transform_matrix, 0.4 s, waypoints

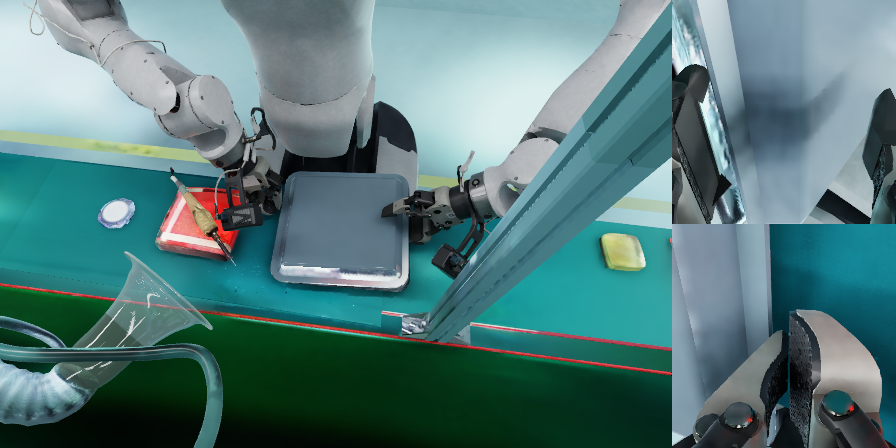R 187 -25 23, 11 44 -89, 4 -90 -44, 0. L 212 206 56, 3 -76 -65, 2 -65 76, 61. Camera 577 140 687, -48 -6 -88, -13 99 0
right matrix: 0.993 0.044 0.110 0.187 -0.009 -0.896 0.444 -0.025 0.118 -0.442 -0.889 0.023; gripper: 0.000
left matrix: 0.999 0.020 0.035 0.212 0.039 -0.649 -0.760 0.206 0.008 0.760 -0.649 0.056; gripper: 0.061

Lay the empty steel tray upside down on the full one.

right matrix: 0.993 0.044 0.111 0.188 -0.009 -0.897 0.442 -0.028 0.119 -0.440 -0.890 0.028
left matrix: 0.999 0.033 0.036 0.211 0.049 -0.656 -0.754 0.240 -0.001 0.754 -0.656 0.067; gripper: 0.069
